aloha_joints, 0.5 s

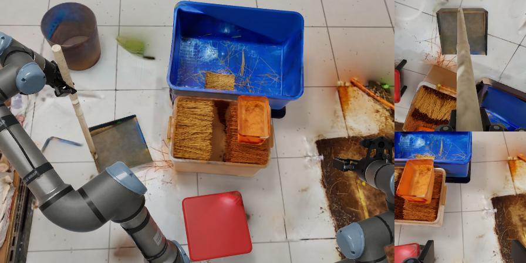R joints -73 -52 -111 -76 82 16, 373 -372 690, 52 1 -86, -2 -100 -2, 88. L joints -51 -122 -40 -118 68 -71, 654 530 637, 10 -40 -91, 93 35 -5, 29. Camera -3 185 1791, 39 -7 -92, -2 -100 6
[-0.898, -2.127, -0.704, -2.068, 1.185, -1.239, 0.34, -1.270, -0.916, -1.934, -1.335, 1.425, 0.284, 1.00]

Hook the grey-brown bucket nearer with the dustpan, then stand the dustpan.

[-1.178, -2.106, -0.444, -2.203, 1.537, -1.171, 0.00, -1.270, -0.916, -1.934, -1.335, 1.425, 0.284, 1.00]
